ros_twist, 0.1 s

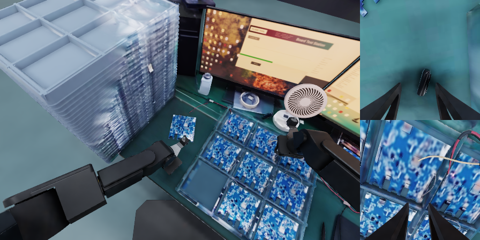R 436 -371 73, 15 -2 -99, -16 -99 0, 28. L 405 65 15, 10 -10 -99, -73 -68 -1, 49. Base. Camera 216 25 677, 51 0 -86, 1 -100 0

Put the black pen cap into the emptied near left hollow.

right_twist: {linear: {x: 0.000, y: -0.003, z: 0.000}, angular: {x: 0.00, y: 0.00, z: 0.00}}
right_gripper: {position: 0.029}
left_twist: {linear: {x: -0.003, y: -0.032, z: -0.004}, angular: {x: -0.03, y: 0.02, z: -0.01}}
left_gripper: {position: 0.050}
cmd_vel: {linear: {x: 0.000, y: 0.000}, angular: {z: 0.00}}
